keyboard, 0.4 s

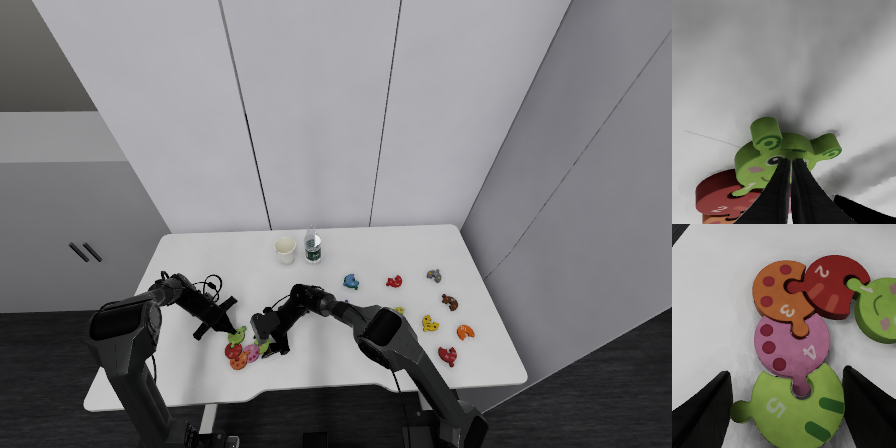R -203 848 323, -59 74 -32, -49 -2 87, 59. L -303 854 369, 52 84 -16, 66 -27 71, 0. Camera 880, 1 72 69, 100 -1 0

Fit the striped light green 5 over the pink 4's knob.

R> f3 w1 x11
